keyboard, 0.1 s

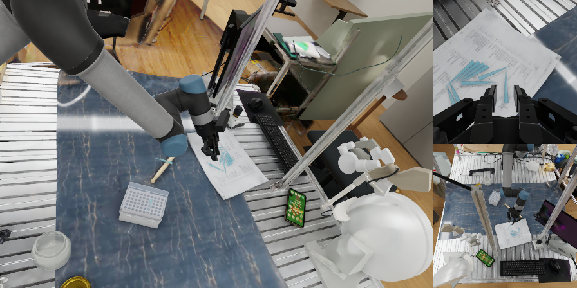R 248 708 646, 55 82 -16, -27 -1 -96, 25. Camera 782, 25 69 68, 94 -34 0

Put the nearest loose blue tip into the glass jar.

-
